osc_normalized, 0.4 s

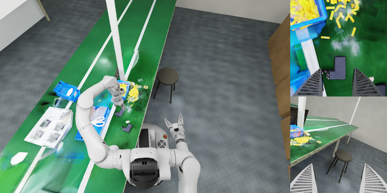R 370 -244 190, 94 4 -34, 14 -95 29, 118. L 529 208 84, 1 0 -100, -47 -88 0, 74. Camera -166 2 1334, 55 -2 -84, -3 -100 0

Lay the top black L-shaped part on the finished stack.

[0.000, 0.000, 0.000, 0.000, 0.000, 0.000, -0.97, -0.016, -0.019, -0.177, -0.005, 0.004, -0.001, 0.28]
